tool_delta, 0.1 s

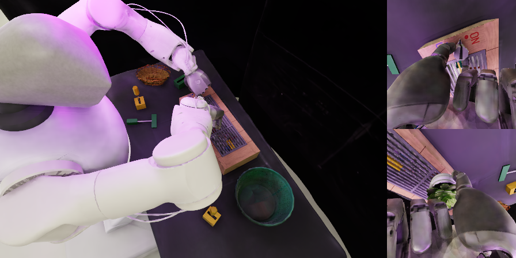R 51 764 483, 6 99 -9, -82 0 -57, 59, tips -56 -61 201, -53 -134 201, -26 -77 97, -6 -79 92, 12 -86 83. L 18 807 699, 9 91 40, 80 17 -58, 27, tips -46 79 195, -45 117 195, -27 81 94, -5 83 90, 13 89 80. Camera 891, 0 85 53, 100 0 0

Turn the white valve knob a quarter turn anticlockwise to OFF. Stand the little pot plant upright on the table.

R544532511499500505457 L501500498508496481498i500500500
